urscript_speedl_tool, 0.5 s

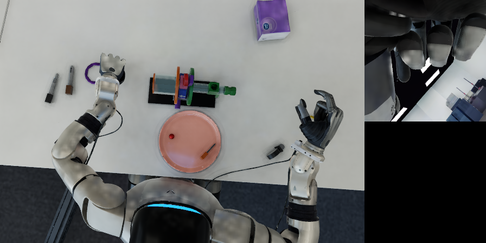R 288 630 132, -45 20 87, -70 53 -48, 27, tips -12 -78 125, -13 -117 124, -1 -82 78, 13 -84 74, 29 -88 66. L -207 871 259, 3 100 0, 12 0 99, 29, tips 20 69 134, 19 111 132, 20 80 83, 32 82 74, 44 86 63. Camera 899, 0 99 12, 100 0 0

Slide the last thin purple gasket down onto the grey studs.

speedl(in_tool([0.000, 0.000, 0.000, 0.00, 0.00, 0.00]), a=5) # right
rq_move(163) # right
set_thumb([0.000, 0.000, 0.000]) # right
set_index([0.000, 0.000, 0.000]) # right
set_middle([0.000, 0.000, 0.000]) # right
set_ring([0.000, 0.000, 0.000]) # right
set_little([0.000, 0.000, 0.000]) # right
speedl(in_tool([0.000, 0.001, 0.028, 0.00, 0.00, 0.00]), a=5) # left
rq_move(157) # left
set_thumb([0.000, 0.000, 0.000]) # left
set_index([0.000, 0.000, 0.000]) # left
set_middle([0.000, 0.000, 0.000]) # left
set_ring([0.000, 0.000, 0.000]) # left
set_little([0.000, 0.000, 0.000]) # left
